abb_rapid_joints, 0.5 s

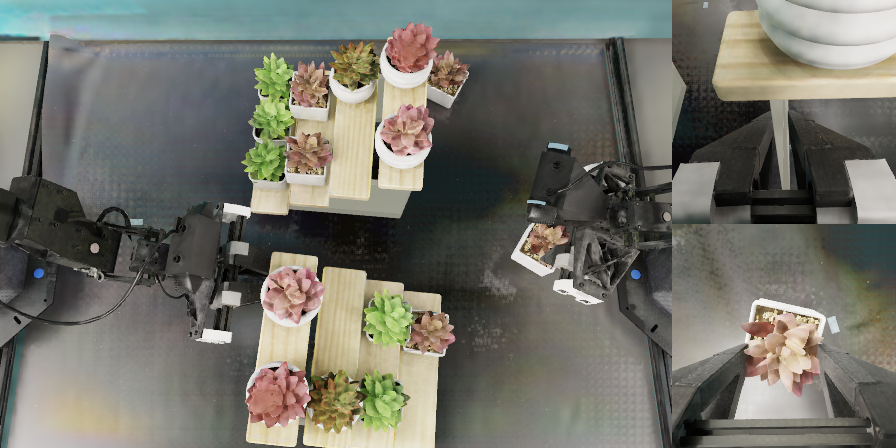R joints -2 -32 60 -6 47 20, 32 -258 112, 10 26 -96, 95 -32 1, 42. L joints -4 1 59 3 -38 -1, -30 64 122, -8 -92 -39, -100 9 0, 7. Camera -166 21 811, 29 -2 -96, 1 -100 2
T_ROB_R: MoveAbsJ [-2.1,-32.4,60.0,-6.5,46.8,20.4], vmax, fine, tool0;
T_ROB_R: g_MoveTo 42.1;
T_ROB_L: MoveAbsJ [-3.5,0.5,59.5,3.2,-37.7,-1.3], vmax, fine, tool0;
T_ROB_L: g_MoveTo 7.0;

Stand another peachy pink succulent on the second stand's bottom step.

T_ROB_R: MoveAbsJ [10.2,-31.1,55.2,-8.5,50.9,28.4], vmax, fine, tool0;
T_ROB_R: g_MoveTo 0.0;
T_ROB_L: g_MoveTo 0.0;
